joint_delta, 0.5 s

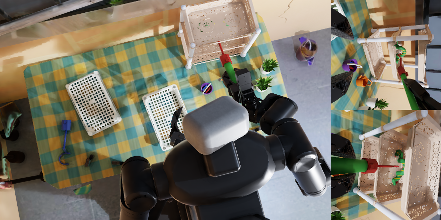R joints 30 -20 3 -154 -40 66 -36, 338 -198 225, 73 0 -69, 7 -100 7, 30. L joints 36 17 -31 -96 -8 -24 8, 241 -15 128, 83 -52 -21, -53 -85 0, 65. Camera 19 146 1798, 15 -4 -99, -24 -97 0

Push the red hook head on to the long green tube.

R416508503551460532479470 L500500500500500500500499
